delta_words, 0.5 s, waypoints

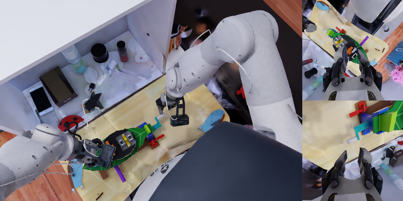R 55 1026 284, -21 96 -20, -95 -25 -18, 33. L -157 906 77, 61 79 -7, -29 14 -95, 28. Camera 1150, 0 95 30, 100 0 0

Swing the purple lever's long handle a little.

R right 144 down 25 near 2 cw 33 tipright 8 open 1 L left 1 down 19 near 39 tipnear 16 ccw 25 tipright 18 open 9
